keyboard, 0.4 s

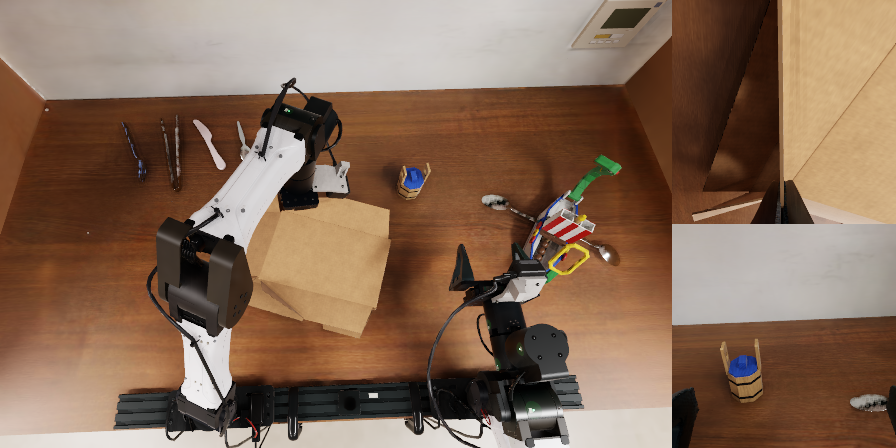R 268 600 185, -4 7 100, 100 2 3, 93. L -80 676 316, -13 99 0, 18 3 -98, 2. Camera 793, 0 93 36, 100 0 0

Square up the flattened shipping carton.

L> d28 s12 e17 x2
